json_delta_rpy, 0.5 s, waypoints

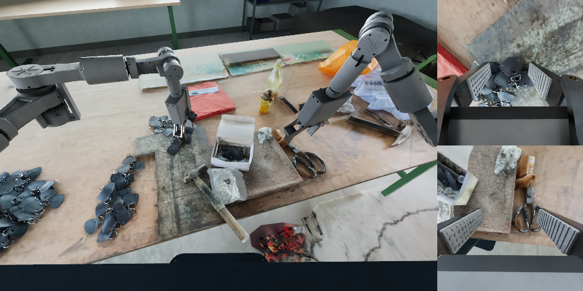R 482 -265 154, 16 7 -98, 38 -93 0, 81. L 596 127 63, 9 -3 -100, -95 29 -10, 64. Base. Head 0 50. Camera 61 0 621, 64 0 -77, -1 -100 0

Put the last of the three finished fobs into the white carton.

{"right": {"position": {"x": -0.1, "y": 0.0, "z": 0.0}}, "left": {"position": {"x": 2.1, "y": 1.1, "z": -36.1}, "rotation": {"roll": -0.1, "pitch": 0.0, "yaw": -1.9}, "grip": 0.82}, "head": {"pan": 0.0, "tilt": -0.1}}
